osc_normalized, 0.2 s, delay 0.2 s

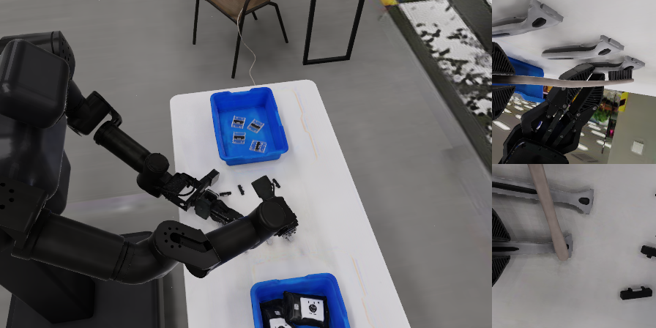R 581 -51 19, 17 34 -93, 92 27 27, 14. L 457 -50 56, 77 -63 -13, 24 9 97, 10. Camera 377 -625 1163, 9 59 -81, 99 -16 0

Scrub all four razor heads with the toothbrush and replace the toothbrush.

[0.000, 0.000, 0.000, 0.000, 0.000, 0.000, 1.00, 0.045, 0.023, -0.011, -0.008, 0.002, 0.001, 1.00]
